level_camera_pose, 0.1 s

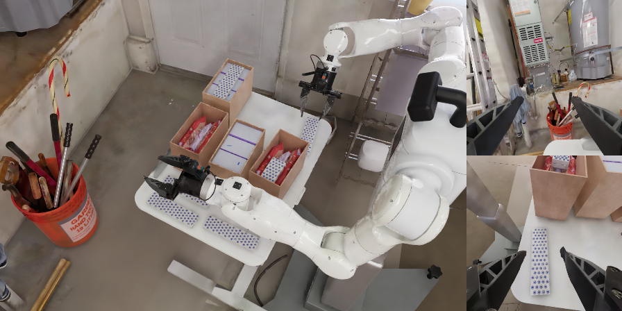R 273 1112 948, -24 80 -54, -93 -3 36, 57. L -223 1010 660, -92 1 39, 38 17 91, 84. Camera 1211, 0 82 57, 100 0 0
R568778487476580446407497536057 L444753415408501539538517591084

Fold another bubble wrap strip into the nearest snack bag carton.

R573787494478581446406498535058
